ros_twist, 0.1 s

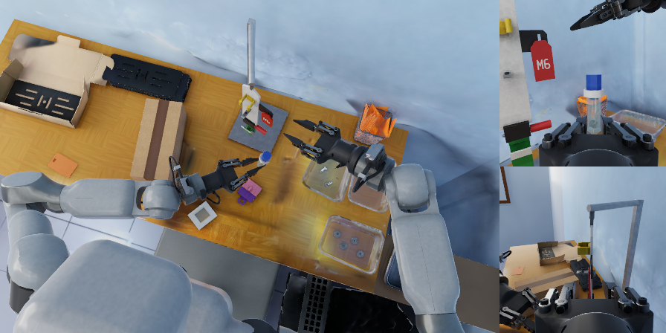R 497 -156 371, 29 89 -35, 95 -30 2, 43. L 431 -100 229, 67 -72 -16, -74 -67 -8, 22. Camera 123 -169 1282, 26 9 -96, 31 -95 0

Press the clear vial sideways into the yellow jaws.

right_twist: {linear: {x: 0.040, y: 0.078, z: 0.039}, angular: {x: 0.18, y: 0.00, z: -0.08}}
right_gripper: {position: 0.044}
left_twist: {linear: {x: 0.053, y: 0.149, z: 0.188}, angular: {x: -0.19, y: -0.19, z: 0.74}}
left_gripper: {position: 0.000}
